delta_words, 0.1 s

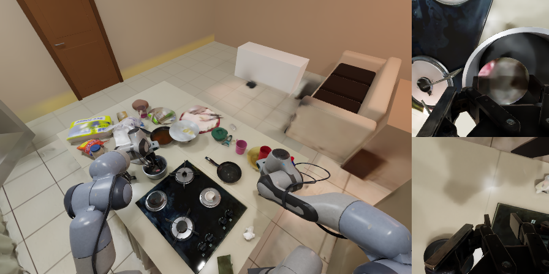R 312 932 454, 0 100 0, -45 0 -89, 35. L -336 1064 693, 21 97 -9, -90 23 36, 73. Camera 1139, 0 73 68, 100 0 0

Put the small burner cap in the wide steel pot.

R right 0 close 1 L left 2 down 16 away 11 tipaway 1 tipleft 1 close 14
